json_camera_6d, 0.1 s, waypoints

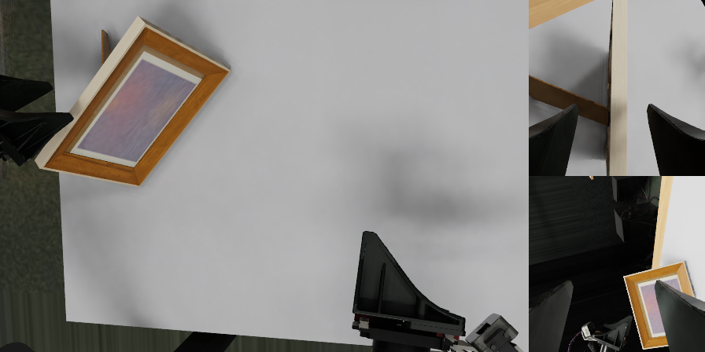R 116 74 600, 13 -98 14, 17 16 97, 80. L -272 -95 733, 81 -55 20, 56 64 -52, 65. Camera 864, -25 11 -96
{"right": {"position": [0.116, 0.074, 0.600], "rotation": [0.977, 0.105, -0.186, 0.168, 0.162, 0.972], "gripper": 0.080}, "left": {"position": [-0.272, -0.095, 0.733], "rotation": [-0.157, -0.535, -0.830, 0.564, 0.641, -0.520], "gripper": 0.065}}

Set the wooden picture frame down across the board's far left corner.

{"right": {"position": [0.115, 0.074, 0.600], "rotation": [0.977, 0.105, -0.187, 0.168, 0.161, 0.972], "gripper": 0.080}, "left": {"position": [-0.277, -0.091, 0.713], "rotation": [-0.143, -0.504, -0.852, 0.580, 0.655, -0.485], "gripper": 0.066}}
